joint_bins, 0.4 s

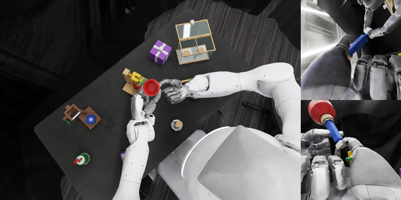R joints 47 -45 8 83 66 28 -25, 468 -78 213, 51 43 74, 7 -88 47, 20, tips -43 -82 196, -42 -109 196, -22 -77 98, -3 -78 93, 16 -85 82. L joints 53 -37 10 90 -52 -26 21, 468 -54 244, 5 -100 -4, 100 5 0, 33, tips -49 71 198, -49 112 197, -28 75 100, -8 77 94, 9 86 86. Camera 335 103 996, 14 -13 -98, -69 -72 0

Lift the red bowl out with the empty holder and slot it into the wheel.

128 128 128 128 128 128 128 13 128 128 128 128 128 128 128 128 128 128 128 128 128 128 128 128 132 127 127 127 125 125 9 131 135 125 130 121 126 128 128 128 128 128 128 128 128 128
